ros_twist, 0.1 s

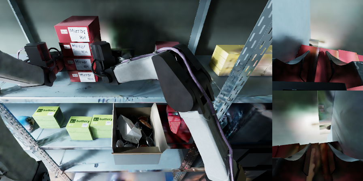R 521 130 59, 99 -5 -12, -12 5 -99, 39. L 511 282 54, 99 0 -15, 15 7 99, 38. Camera -94 -2 338, 78 -2 -63, -2 -100 1

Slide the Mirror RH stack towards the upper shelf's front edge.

right_twist: {linear: {x: -0.066, y: 0.004, z: -0.010}, angular: {x: -0.03, y: 0.03, z: -0.02}}
right_gripper: {position: 0.039}
left_twist: {linear: {x: -0.075, y: 0.000, z: -0.003}, angular: {x: -0.03, y: 0.03, z: -0.06}}
left_gripper: {position: 0.039}
